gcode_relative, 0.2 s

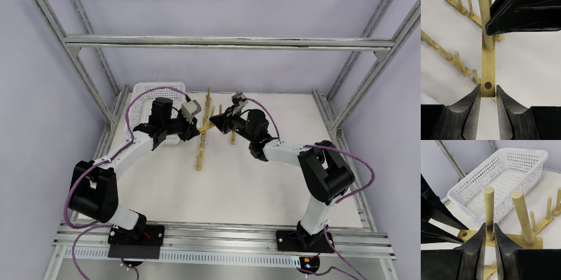R 400 39 224, 61 80 0, 74 -56 -36, 8. L 362 101 193, 51 -72 -47, -81 -58 2, 18. Camera -181 15 928, 56 3 -83, 4 -100 -1

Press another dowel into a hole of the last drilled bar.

T1 G91 G1 X2.0 Y-0.9 Z-1.9 A-1.9 B-2.1 C-1.0 S0.0
T2 G91 G1 X-1.2 Y-0.1 Z-2.1 A0.1 B0.7 C-0.1 S0.0
